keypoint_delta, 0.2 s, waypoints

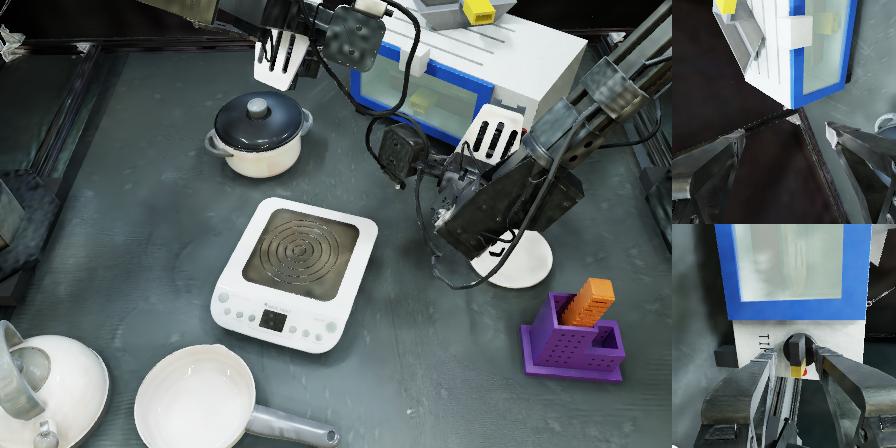R 188 467 518, 34 27 90, 20 -96 21, 28. L -8 342 577, 48 55 69, -31 84 -45, 62. Camera 559, -2 77 63, 100 2 0

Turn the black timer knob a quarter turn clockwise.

R494490482499497502497505500 L500500500500501500500501500
